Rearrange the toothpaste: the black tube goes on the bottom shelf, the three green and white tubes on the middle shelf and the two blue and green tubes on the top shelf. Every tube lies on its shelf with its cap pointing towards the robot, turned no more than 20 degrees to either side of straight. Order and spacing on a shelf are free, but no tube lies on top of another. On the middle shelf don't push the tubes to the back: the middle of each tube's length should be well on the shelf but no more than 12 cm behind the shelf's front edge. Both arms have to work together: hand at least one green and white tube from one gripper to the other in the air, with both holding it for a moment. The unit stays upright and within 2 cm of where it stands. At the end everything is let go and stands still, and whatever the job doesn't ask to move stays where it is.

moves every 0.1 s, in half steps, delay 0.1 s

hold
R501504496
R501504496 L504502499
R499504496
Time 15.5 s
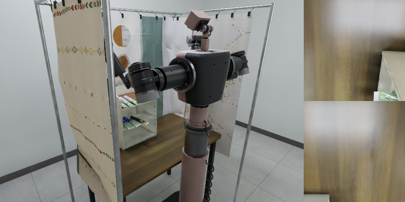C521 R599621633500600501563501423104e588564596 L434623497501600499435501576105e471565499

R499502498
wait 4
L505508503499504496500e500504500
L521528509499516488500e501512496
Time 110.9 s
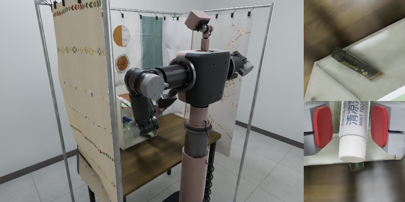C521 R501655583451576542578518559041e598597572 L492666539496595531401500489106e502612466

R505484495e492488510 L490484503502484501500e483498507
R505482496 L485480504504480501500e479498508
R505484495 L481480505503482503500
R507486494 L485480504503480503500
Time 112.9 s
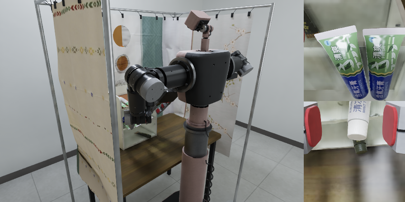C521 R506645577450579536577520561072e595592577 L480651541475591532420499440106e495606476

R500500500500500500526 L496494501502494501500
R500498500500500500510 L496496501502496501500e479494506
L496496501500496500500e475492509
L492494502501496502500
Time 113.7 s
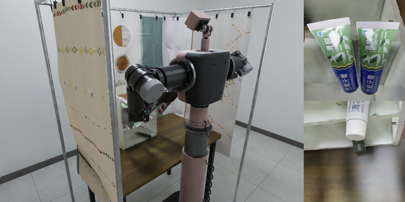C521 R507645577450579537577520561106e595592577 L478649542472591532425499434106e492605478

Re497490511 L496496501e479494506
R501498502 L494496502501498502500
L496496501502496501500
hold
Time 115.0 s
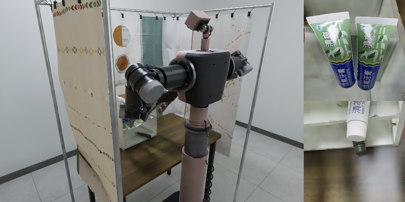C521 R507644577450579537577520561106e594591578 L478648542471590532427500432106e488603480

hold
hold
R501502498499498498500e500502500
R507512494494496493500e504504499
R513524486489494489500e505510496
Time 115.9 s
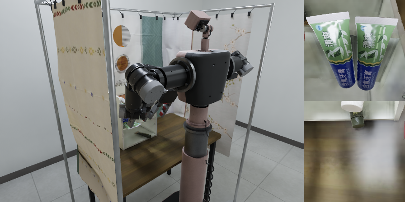C521 R511651572458589521573519566106e596594577 L478648542471590532427500432106e488603480

R521534471470482488500e515522494
R518530476471482491500e515522496
R516524483472484497500e515522496
R514520490473486501500e517522495
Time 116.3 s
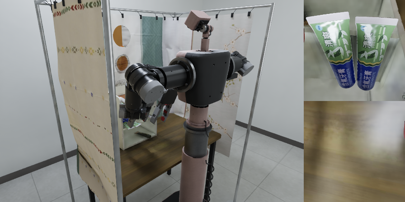C521 R515658566465594496565528570106e598598576 L478648542471590532427500432106e488603480

R509516495478490502500e514518496
R508512498482492503500e510512499
R507508502486494504500e508510500
R503504503492496502500e506506498
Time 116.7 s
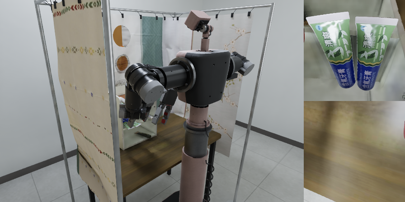C521 R517661565464591479559540570106e601601575 L478648542471590532427500432106e488603480

Re502502499
hold
hold
hold
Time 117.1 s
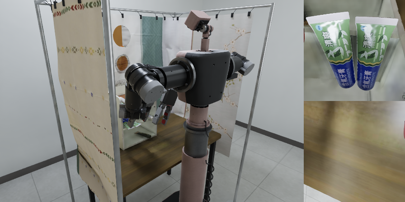C521 R517661566464590477558541570106e602602575 L478648542471590532427500432106e488603480

hold
Re501502498
R501502498501496502500e503504497
R501504496501490504500e506506498
R500506494504484505500e508506498
R500506492504482507500e509508495
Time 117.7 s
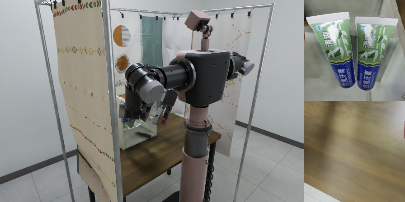C521 R517662565463590475553542574106e602602575 L478648542471590532427500432106e488603480

R504510491505478509500e511510493
R504510491505474511500e512512492
R503510489506472513500e513512494
R503512487506470513500e515512494
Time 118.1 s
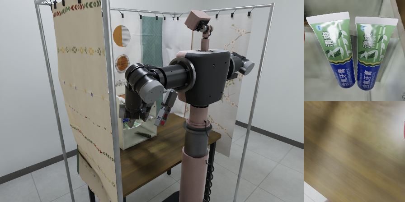C521 R517663563462588472535542583106e604605574 L478648542471590532427500432106e488603480

R503514489506468515500e514512492
R503512489509466516500e516514491
R505512488509466516500e516514491
R505512488509466518500e518514489
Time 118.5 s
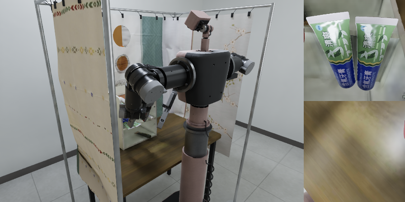C521 R518666560459585467508540592106e608607572 L478648542471590532427500432106e488603480

R506514490512466520500e520516488
R506514492512468520500e520514488
R506514492512468520500e520514488
R506514492512468520500e518512491
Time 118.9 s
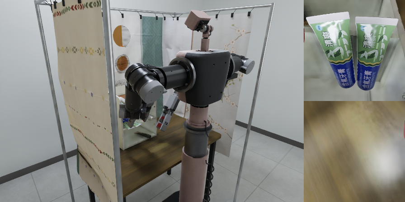C521 R518668558456582463478530593106e611610570 L478648542471590532427500432106e488603480

R507512494512470520500e518512491
R507512496511472518500e518510489
R507512496513474517500e516510489
R506510498513478517500e518510489
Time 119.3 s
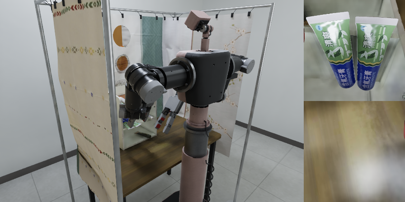C521 R519670557453579460454517587106e615612568 L478648542471590532427500432106e488603480

R508510498511480516500e516508491
R506508498508482512500e511506495
R506506498507484511500e509504495
R504506499506488509500e509504494
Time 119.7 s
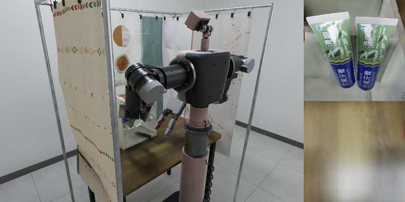C521 R521672556451576458440505580106e618614567 L478648542471590532427500432106e488603480

R504506499506492507500e507504494
R502502499503496503500e505502496
Re500500500
hold
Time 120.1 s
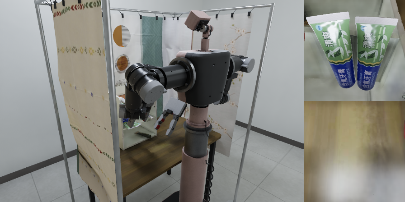C521 R521673556450576458436500577106e619615566 L478648542471590532427500432106e488603480

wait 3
L497500511503498503461
L494500522505496505461
L493502527506496507506
L493502527506496507500
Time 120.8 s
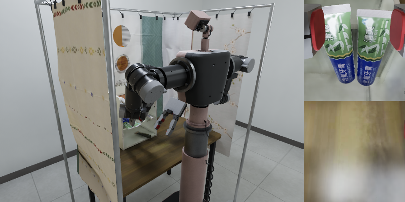C521 R521673556450576458436500577106e619615566 L476648545467588533428500430065e488603479

L492500525506496507500
L492500525506496507500
L495502520504496505500e495496504
L495502520504496505506e495496504
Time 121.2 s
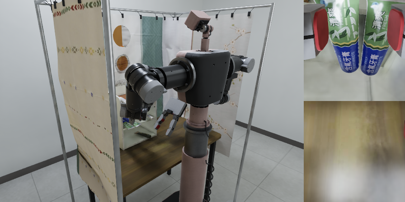C521 R521673556450576458436500577106e619615566 L475648550462585536431499428063e490603479

L490500525506496507500
L493500527506496507506
L492500525506496507500
L492502525506496507500
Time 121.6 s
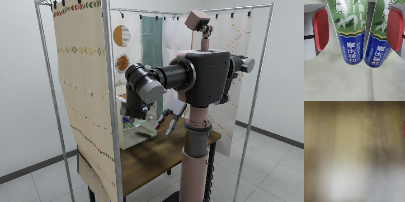C521 R521673556450576458436500577106e619615566 L473648556457582538433499426064e490603480

L494502522506496507500
L495500520506496507500
L497500511
L496502509
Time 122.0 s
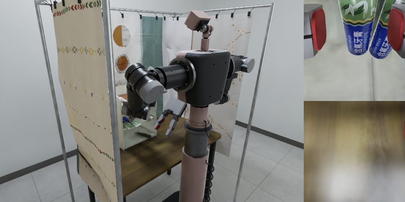C521 R521673556450576458436500577106e619615566 L472648560452578540436500424063e492603480

L495502512501498502506
L495502514503498503500
L495502514
L494502510501498502500e493496504
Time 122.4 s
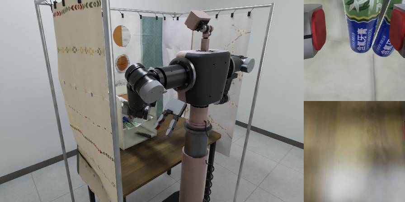C521 R521673556450576458436500577106e619615566 L471649563451577541436500423065e492602480

L494502510501498504500
L495500512
L498500509502500501500
L498500507502498501507
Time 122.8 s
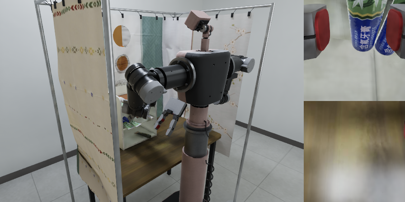C521 R521673556450576458436500577106e619615566 L470649565449576541437499422062e492602481

L497500505
L497502505
L495502505
L497502505
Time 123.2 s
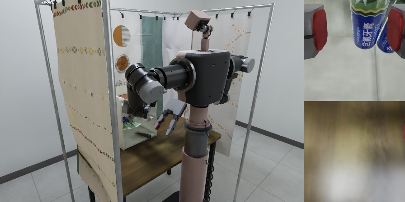C521 R521673556450576458436500577106e619615566 L469649566448575541437499422064e492601481

L497500503
L497500503e486496504
L497502503500500500506e485496504
L495500504
